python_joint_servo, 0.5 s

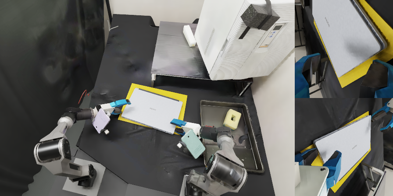R joints -21 82 -32 57 59 -76, 290 -171 50, 36 64 -67, 34 58 74, 51. L joints 19 93 -44 -69 59 -9, 382 123 61, 44 -72 -54, -24 49 -84, 74. Camera -111 -40 969, 53 3 -85, 8 -100 1
right.servo_j([-0.374, 1.431, -0.551, 1.003, 1.029, -1.328])
right.gripper.move(0.051)
left.servo_j([0.337, 1.625, -0.761, -1.209, 1.026, -0.162])
left.gripper.move(0.074)

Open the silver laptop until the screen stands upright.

right.servo_j([-0.374, 1.358, -0.598, 0.986, 1.133, -1.250])
right.gripper.move(0.050)
left.servo_j([0.323, 1.638, -0.749, -1.204, 1.046, -0.175])
left.gripper.move(0.075)
